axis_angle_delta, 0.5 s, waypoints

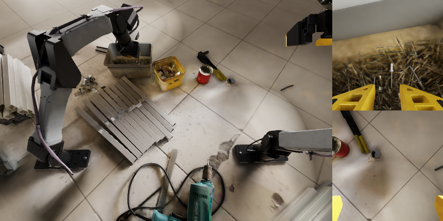R 272 -438 311, 49 1 -87, 2 -100 -1, 94. L 499 149 85, 36 -6 -93, -19 -98 -1, 24. Camera -82 -4 559, 47 -2 -88, -3 -100 1

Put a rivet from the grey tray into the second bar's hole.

right position: 0.0 0.0 0.0
left position: 0.3 0.3 -0.5; rotation: -0.55 0.74 -0.38 1.0; gripper: 2.4
